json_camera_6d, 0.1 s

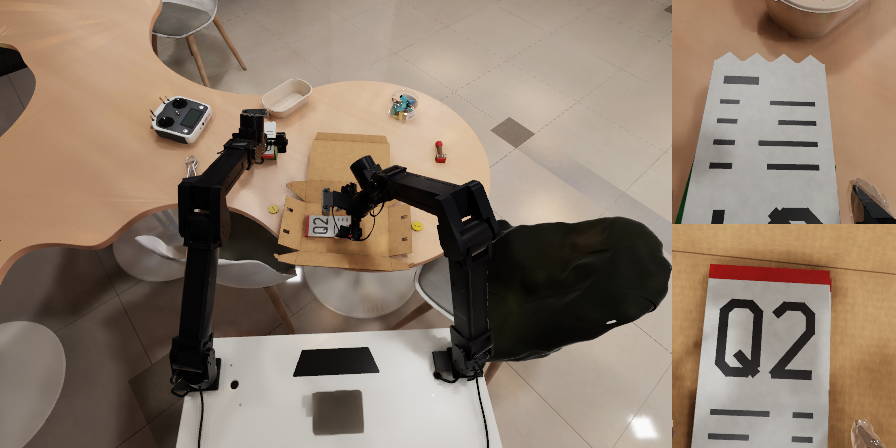R 8 -6 994, -55 43 72, 3 -85 53, 86. L -232 -261 1116, -2 -33 94, 100 -2 2, 87. Camera 875, 1 -53 -85
{"right": {"position": [0.008, -0.006, 0.994], "rotation": [-0.836, -0.310, -0.454, 0.030, -0.850, 0.526], "gripper": 0.086}, "left": {"position": [-0.232, -0.261, 1.116], "rotation": [-0.014, -0.945, -0.328, 1.000, -0.021, 0.018], "gripper": 0.087}}

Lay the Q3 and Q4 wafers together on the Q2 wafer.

{"right": {"position": [0.033, -0.018, 0.976], "rotation": [-0.831, -0.305, -0.466, 0.022, -0.854, 0.519], "gripper": 0.088}, "left": {"position": [-0.232, -0.261, 1.116], "rotation": [-0.014, -0.945, -0.327, 1.000, -0.021, 0.017], "gripper": 0.088}}
